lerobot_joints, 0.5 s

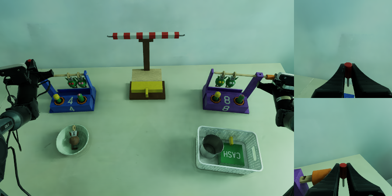R joints -27 121 -66 -15 -40 8, 518 -530 160, 94 -29 -17, -30 -95 1, 12. L joints 15 112 -62 1 -45 0, 537 436 241, 97 24 0, 24 -97 -1, 12. Camera 16 -12 766, 56 1 -83, 0 -100 -2
{"right_j1.pos": -26.5, "right_j2.pos": 121.3, "right_j3.pos": -65.7, "right_j4.pos": -14.6, "right_j5.pos": -40.1, "right_j6.pos": 8.2, "right_grip.pos": 12, "left_j1.pos": 14.9, "left_j2.pos": 111.9, "left_j3.pos": -62.0, "left_j4.pos": 0.7, "left_j5.pos": -44.6, "left_j6.pos": -0.3, "left_grip.pos": 12}

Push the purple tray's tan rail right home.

{"right_j1.pos": -23.9, "right_j2.pos": 120.7, "right_j3.pos": -63.8, "right_j4.pos": -11.2, "right_j5.pos": -41.1, "right_j6.pos": 5.8, "right_grip.pos": 0, "left_j1.pos": 15.0, "left_j2.pos": 112.8, "left_j3.pos": -60.8, "left_j4.pos": 0.8, "left_j5.pos": -46.7, "left_j6.pos": -0.5, "left_grip.pos": 5}
